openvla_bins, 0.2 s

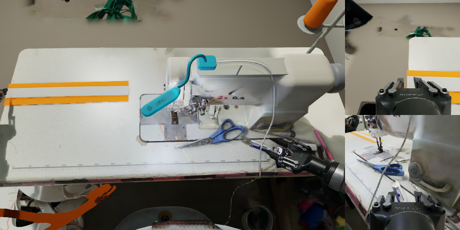R 311 96 774, -68 -34 65, 66 -67 34, 44. L -571 -84 801, -11 -36 93, 99 -8 9, 24. Camera 756, 5 -41 -91

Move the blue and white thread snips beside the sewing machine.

125 128 129 128 126 123 109 128 128 128 128 128 128 61
